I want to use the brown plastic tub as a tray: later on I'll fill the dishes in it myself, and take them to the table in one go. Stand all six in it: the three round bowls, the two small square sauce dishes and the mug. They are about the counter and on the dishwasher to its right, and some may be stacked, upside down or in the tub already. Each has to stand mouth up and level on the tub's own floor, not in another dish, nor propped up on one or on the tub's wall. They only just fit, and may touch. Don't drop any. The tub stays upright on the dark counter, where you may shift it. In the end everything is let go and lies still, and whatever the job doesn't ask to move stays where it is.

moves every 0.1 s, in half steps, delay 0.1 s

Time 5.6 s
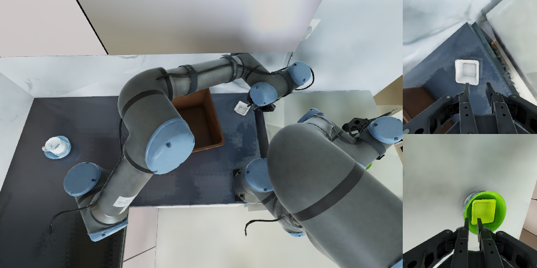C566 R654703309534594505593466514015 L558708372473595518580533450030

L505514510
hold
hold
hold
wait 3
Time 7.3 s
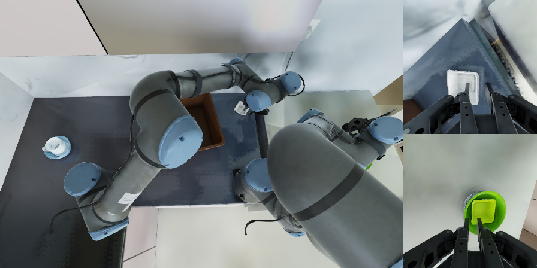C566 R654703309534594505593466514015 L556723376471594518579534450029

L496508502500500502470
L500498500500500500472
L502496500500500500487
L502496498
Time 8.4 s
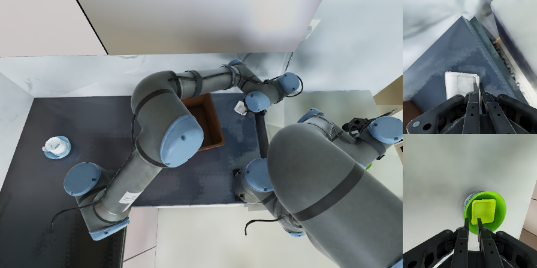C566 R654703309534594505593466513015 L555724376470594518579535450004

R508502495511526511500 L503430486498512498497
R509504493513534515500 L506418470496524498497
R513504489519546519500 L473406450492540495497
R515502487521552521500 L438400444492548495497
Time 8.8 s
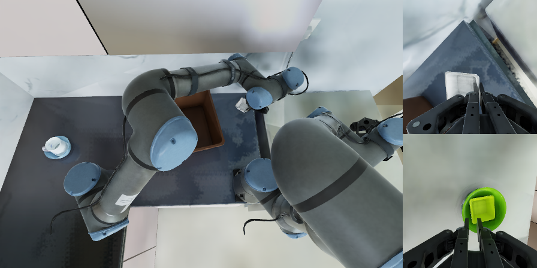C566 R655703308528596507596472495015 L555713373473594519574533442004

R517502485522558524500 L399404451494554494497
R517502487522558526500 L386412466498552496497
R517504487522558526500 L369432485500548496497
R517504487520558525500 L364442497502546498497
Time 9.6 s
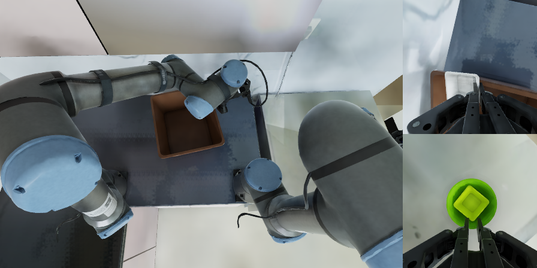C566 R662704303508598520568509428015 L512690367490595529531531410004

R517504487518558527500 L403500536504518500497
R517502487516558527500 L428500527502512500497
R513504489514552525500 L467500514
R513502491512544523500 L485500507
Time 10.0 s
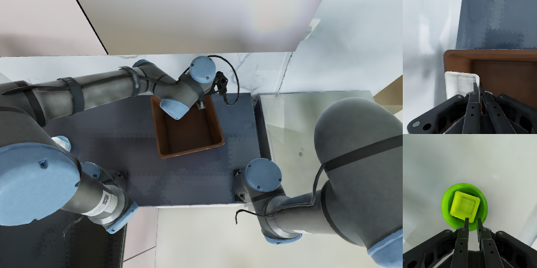C566 R665704301501595530535528410015 L495689372493595532520533408004

R508504495509530517500
R506502494507522511500
R502504498504510504500
hold
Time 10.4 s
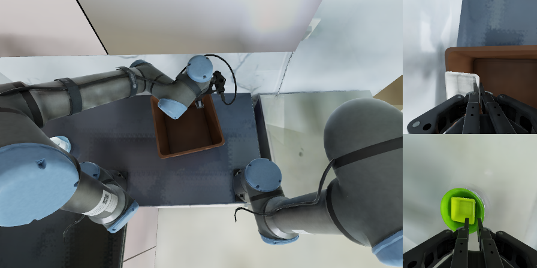C566 R666704300498593536514535408015 L494689373493595532520533408004

hold
hold
R502516504 L500518500
R501530508 L500538500
R501544512 L500566498500498500497
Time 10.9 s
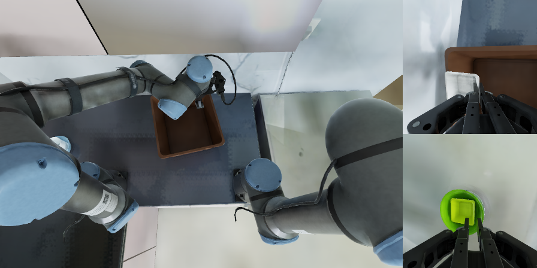C566 R667705300498593536513536408015 L494691373493595532520533408004

R499548514 L500580498
R499546514 L500588498
R497540512 L502586498500498500497
R497534512 L502576496
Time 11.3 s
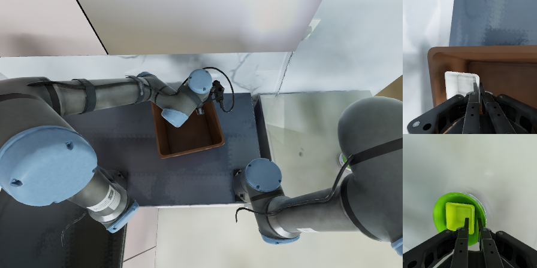C566 R667713302498593536513536408015 L494705373493595532521533408004

R495532512 L500566496
R495520508500502502485 L500554498
R496510502500502502485 L500550500
R498500500500500500486 L500536500
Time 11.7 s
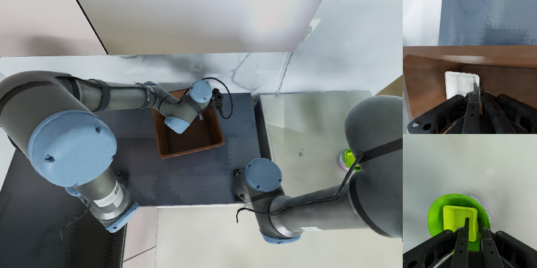C566 R667717304498593536513536408009 L495716373493595532522533408004

R498498500 L500528498
L500520498
L500520500
L500512500
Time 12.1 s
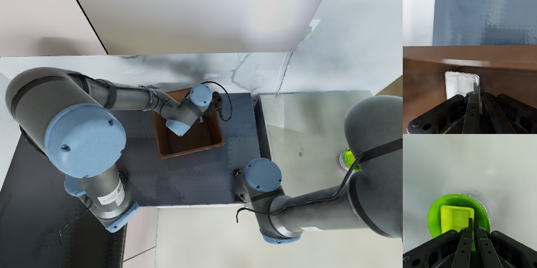C566 R667717304498593536513536408003 L495721373493595532522533408004

L500506500
hold
hold
hold
R500480500 L500500498500500500516
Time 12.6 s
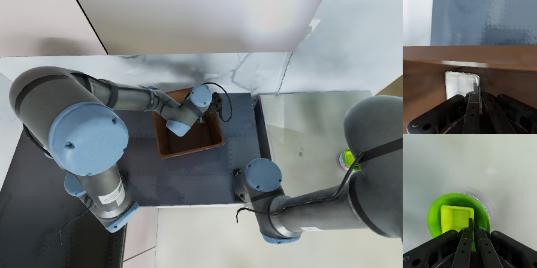C566 R667717304498593536513536408003 L495722373493595532522533408004

R500460500 L500500498500500500516
R502434500 L503480492500500500515
R504424500 L503460486
R477422508498500502498 L505428484
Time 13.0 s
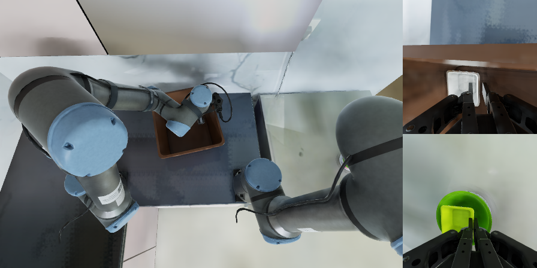C566 R666710304498593536513536408003 L495721372493595532522532408019

R451428517494498506498 L505412488
R404442530489498509498 L481392489500490500500
R379452536485496511498 L457384487498482498500
R361464543483496509498 L409404480496462496500
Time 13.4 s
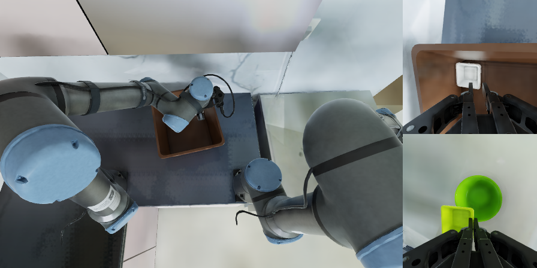C566 R655697307494595532513532406003 L493705369492595531524532408019

R363468543483496507498 L381430476494450494500
R361474543486496503498 L354462468494440494500
R361474543486498501498 L354472466494440494500
R361478543486498499498 L350486466494440494500
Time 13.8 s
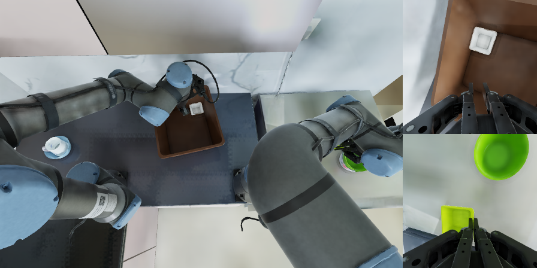C566 R630691315489597522514523404003 L471693364486596524552528419019

R363478543486498497498 L352490466494438494500
R369482541488498495498 L350498466495438492500
R373484540490498495498 L352500466495438492500
R383488536494498496498 L352502466497438490505
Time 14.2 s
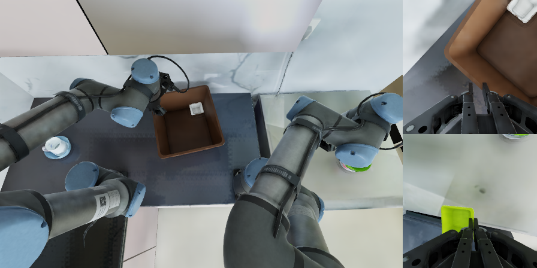C566 R605687323491599514516515402003 L444692358483597515580523445019

R389488535496498494498 L352502466497438492505
R400490531496498494498 L352504466499438490506
R404492530496500494498 L352506466497438490500
R410494528498500496498 L354506466499438490500
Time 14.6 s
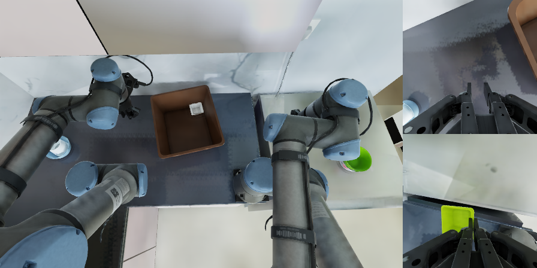C566 R585685329494599510517511402003 L417692352484599506596517480024

R410494530500500494498 L354506466499438490500
R408494530 L354506466501438492500
R406496530502498494498 L354506466501438490500
R398496533504498494498 L354506466503438490500
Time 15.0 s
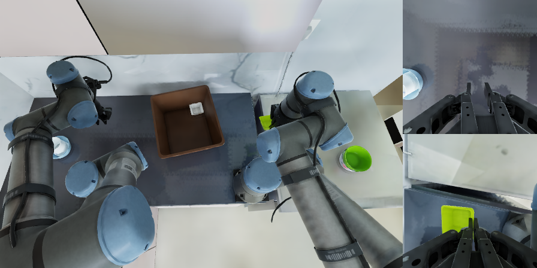C566 R568684334497599510518510402003 L390693346489599500598511519025

R389496537504498494498 L354506466503436490500
R375498542506500496498 L354502468503436492500
R365498543508500497498 L352500470503438492500
R357502546510498499498 L366496473505444492505
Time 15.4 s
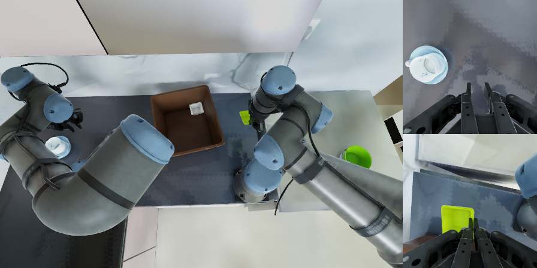C566 R547684341500599513519513403003 L363694340495600498583505556025

R357506546510498499498 L381496474505450492505
R359514547512498503498 L415494482504464496500
R359520545514498505498 L437496488502474498500
R369534541512498507498 L470496494502488500500
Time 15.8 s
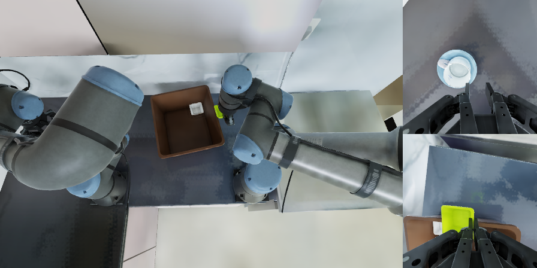C566 R521686349500598520520520404003 L343694335499600500564501577030

R379548538510498505498 L486498497500494498500
R420556527506500504498
R453556515
R486536505
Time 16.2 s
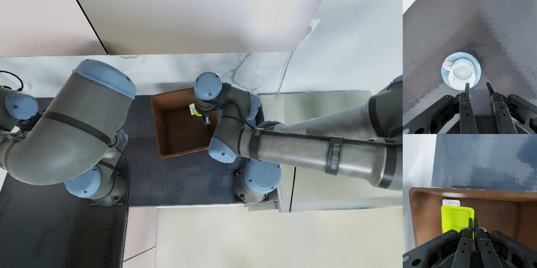C566 R502694355496597526520526406003 L340694335500600500561500579030

R494516502
hold
hold
R500518500502500494498 L500510498500504502500
R500534502505502488498 L502524496500510504500
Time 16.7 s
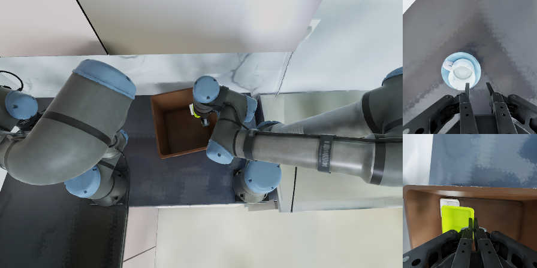C566 R501697356496596526520526406003 L340694335500600500561500579030

R502558502507502480498 L504544494499520508500
R502566502505504478498 L505554492497524508500
R502568500503502484498 L505552492497520508500
R500560500503502492498 L502548494498512504500
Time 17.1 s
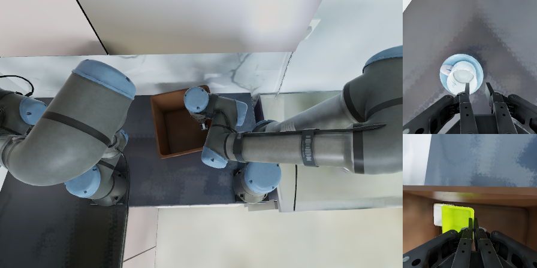C566 R501707356507595529522527406003 L341701334496600500569503572030

R500550500 L500542498
R500544500 L500542498
R500532500 L500538498
R500526500 L500538498
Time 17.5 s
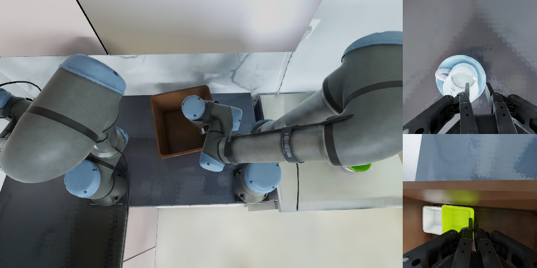C566 R501716356509595530522528406003 L341709333494600499572505569030

R500518500 L498522500500500500470
R500518500 L500508498500500500470
R500512500 L500498498500500500471
R500506502 L500496498500500500487
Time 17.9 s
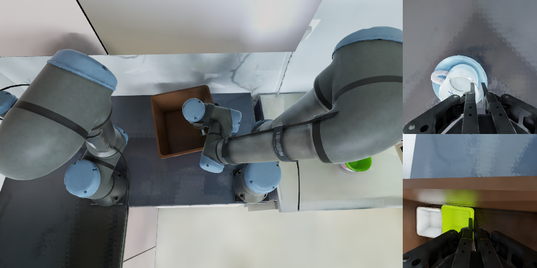C566 R501720356509595530522528406003 L341712333494600499572505569010

L500498500500500500493
L500498500500500500493
L500500500500500500493
hold
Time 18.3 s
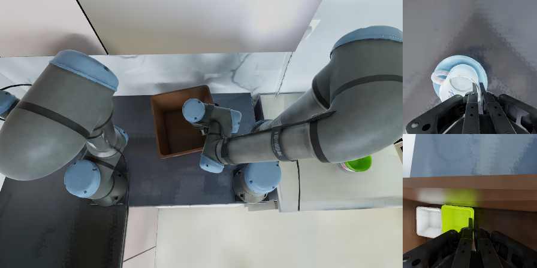C566 R501720356509595530522528406003 L341712333494600499572505569007

R500502498498500500517 L498478500
R500500498498500500517 L498458500
R498482494498500500516 L500432500
R497464490 L502426500
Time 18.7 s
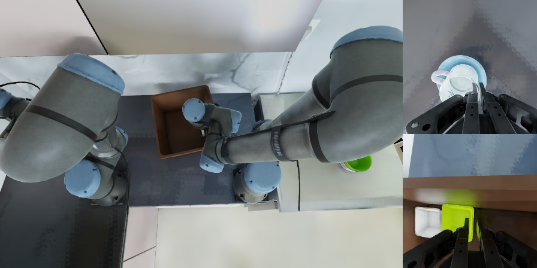C566 R501720356509595530522527406017 L341707333494600499572505569007

R493434487 L536424502500516500493
R493422485 L572432507500532498493
R511398493 L616442510500552498493
R528390498498500498500 L631448513500558498493
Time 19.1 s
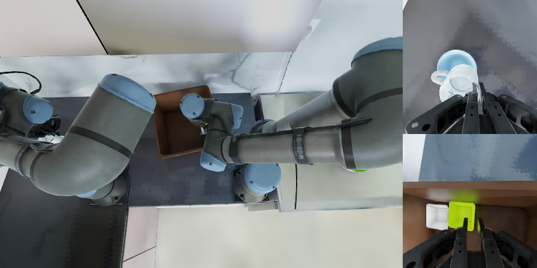C566 R501708354510595530522527406019 L349694334495600500580504559007

R576406505495500492500 L645456514500564500493
R610432507491500485500 L647462514500564500493
R640464507489500483500 L647466514500566500493
R640476505487500485500 L647470514500566498493
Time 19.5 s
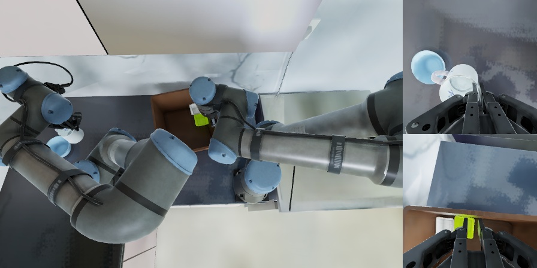C566 R516693354516595526524522405019 L375686336496600501597504524007

R644492502485500487500 L649472514498566498493
R646498500483500489500 L649474514498564498493
R647504496483500491500 L648478512498564500493
R647506492482500493500 L644482512498562498493
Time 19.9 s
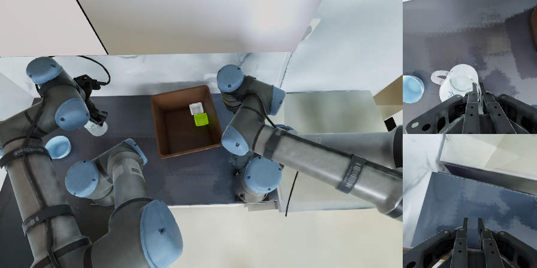C566 R542691355524596517525511404019 L402681339498600502598503482007

R645510488482498495505 L644484512500564500493
R645512486482498495505 L647486514498564498493
R643514484482498497506 L652490512498566500493
R644514480482500499500 L651492514498566500493
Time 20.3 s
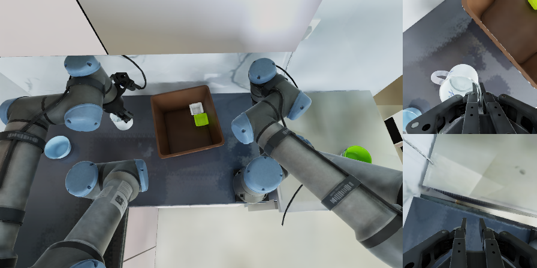C566 R569693353527596507526499404024 L429678341499600502583502445007

R642514476484500501500 L652498512498566500493
R640514473484500503500 L651502514498566500493
R640514471484500505500 L652512512498566500493
R641514467484500505500 L652518512498566500493
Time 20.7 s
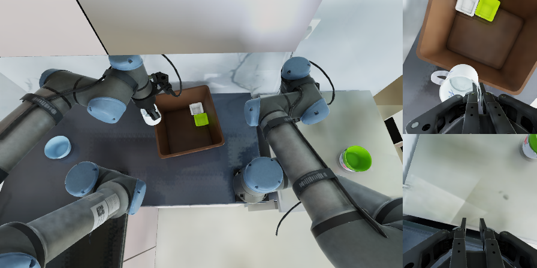C566 R595696348527596496527489404025 L457678344500600501553501415007

R639514463485498507500 L636534511498560500493
R637514461485498507500 L620546510498552500493
R637512457487498509500 L578556505500534500493
R635512455487500511500 L548556503500520500493
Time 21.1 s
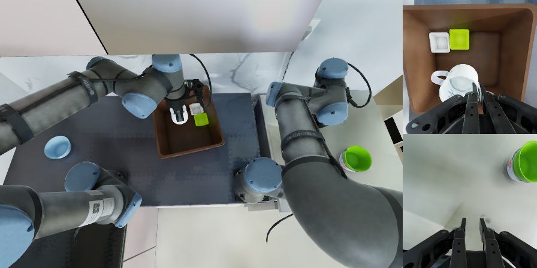C566 R620698341523597487528481406025 L480684346500600500520500402007

R636510449489500511500 L516536501500508500493
R634510447491500513500 L506518500
R624508444493498512505
R616506448493498514505
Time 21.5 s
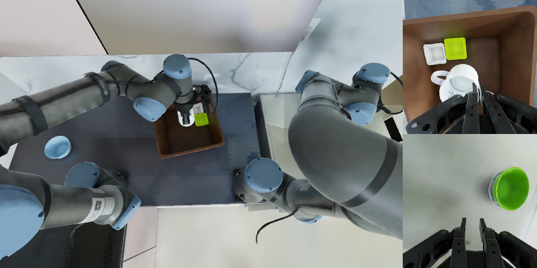C566 R645700332516597480530477408025 L484689346500600500514500401007

R587504460495498510505
R564502468497500508500
R529502484
R514500495
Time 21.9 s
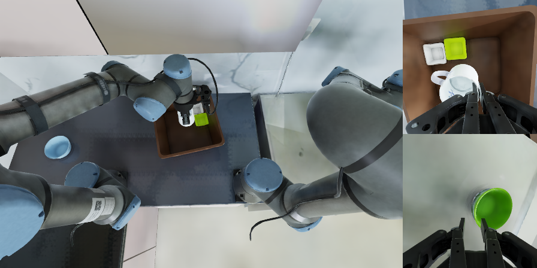C566 R660701325510597478532476408030 L484690346500600500514500401007

hold
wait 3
R500516496 L500518498500498500493
R503532492 L498538496
R503550486 L498556496500496500493
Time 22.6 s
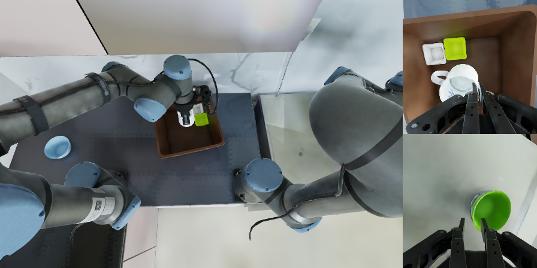C566 R661702324510597478532476408030 L484691346500600500514500401007

R505556486498500498500 L500560496
R503552486 L502560498
R503544488 L500558498
R503536490 L500552500
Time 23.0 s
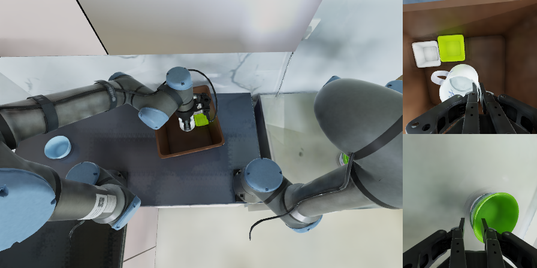C566 R661711322511597477532475409030 L484702346500600500515500401007

R505536488 L500548500
R503522492500500500470 L500534500
R500508494500500500470 L500524500
R498498498500500500471 L500516500
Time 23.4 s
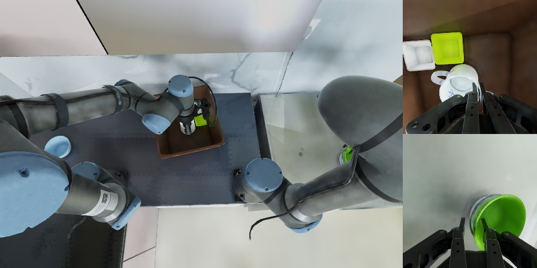C566 R662716321511597477532475409021 L484710346500600500515500401007

R498496498500500500488 L500518500
R498496498500500500495 L500512500
R500496500500500500495 L500506500
R500498500500500500495
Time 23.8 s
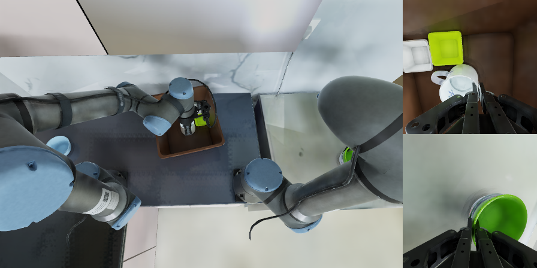C566 R662716321511597477532475409006 L484713346500600500515500401007

hold
hold
hold
R500478500 L500498500500498500514
R500458500 L500498500500498500512
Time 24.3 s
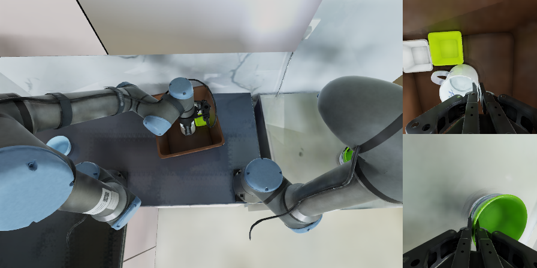C566 R662716321510597477532475409006 L484713346500600500516500401007

R487446507500490500495 L500478500500500500512
R475450512500482502495 L500458500
R450466525502462502495 L502428502
R434482530502452504495 L500414500
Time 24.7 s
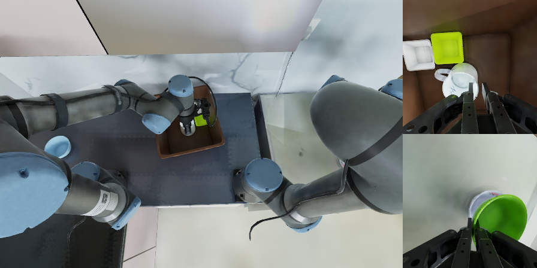C566 R659707322512597478539475411006 L484708345500600500516500401019

R415490536504438504495 L466412498504486502500
R411488536502436506495 L428420493506472502500
R405486536502432506495 L382448492510456505500
R406486534502434506495 L362470491510448505500
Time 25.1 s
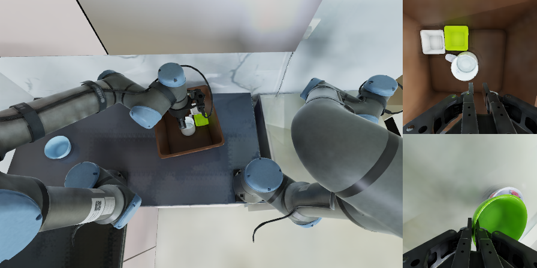C566 R644705328516598485570478432006 L476693345499600502526503403019

R404486532502434504495 L348492488510444507500
R402486529502434504495 L348496488510444507500
R400484527502432504495 L347500486510444507505
R398484525502432504495 L347502486508444507505
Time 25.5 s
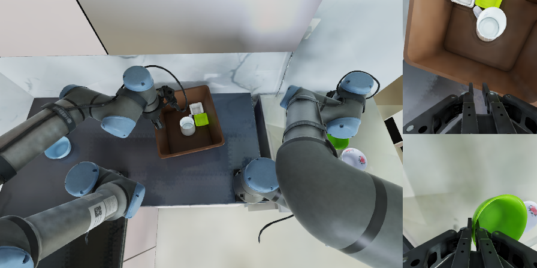C566 R627702334517598493592481466006 L450691343493600507557510418019

R398484523500434504495 L349504486508442507505
R398484523500434504495 L349508486507444509500
R398484519500434502495 L349510486507442511500
R397484517502432502495 L349512486505444510500
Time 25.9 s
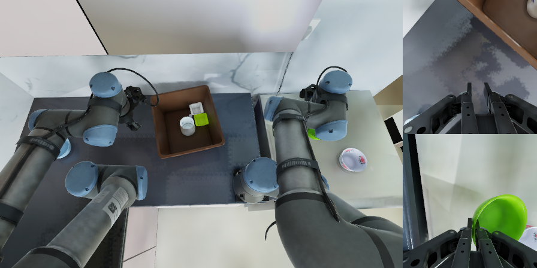C566 R608698339516599501598484507006 L422692340486599508581517444024

R395484515502432502495 L351514486503444510500
R395484513502432504495 L349516484503444510500
R395484511500434502495 L349518484503444510500
R397484509500434502495 L349518484503442510500
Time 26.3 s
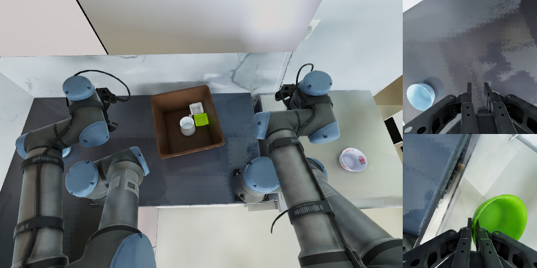C566 R589695342513599508587485548006 L394694338477597504594523476024

R395484507502434500495 L351524484501444510505
R396486503502432502495 L353528484501444510505
R396486501502432500495 L363534485499448510505
R400486499502432500495 L371538485499450510500
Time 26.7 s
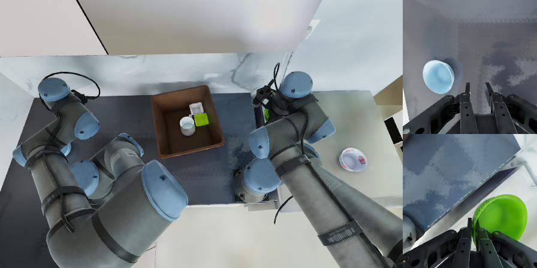C566 R570692343507599513559485579006 L367699335470595497595530511028

R398484499504434500495 L405542488498462506500
R398482499504434502495 L434544492498474504500
R398484497502434502495 L472526496500488502500
R400484493502432500495 L488512497
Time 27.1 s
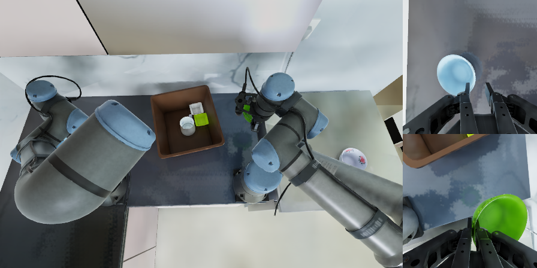C566 R551690343500599517521484596006 L351706334468594489589534531029

R400486491504434500495
R400486489504434500495
R402486489504434502495
R403488487504432502495
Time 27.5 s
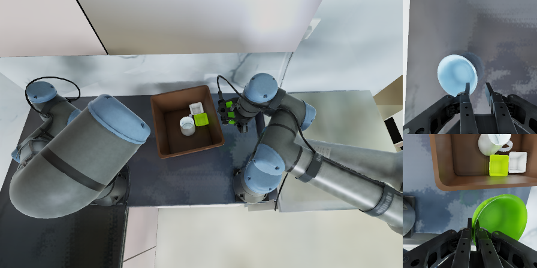C566 R533687341492598517480482596006 L350706333468594489588534532029

R403490485506432502495
R405492484506434502495
R407494482506434502495
R409496482506434502495
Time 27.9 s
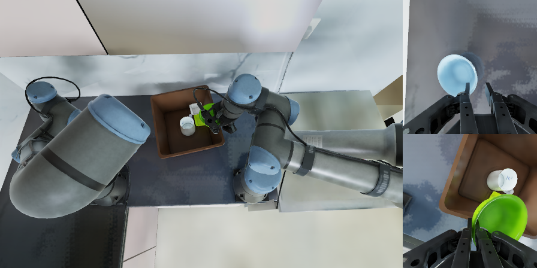C566 R516685338484598515442478579006 L350706333468594489588534532029

R409500480506432502495
R409502478506434502495
R413510478506434502495
R415514478506434502495
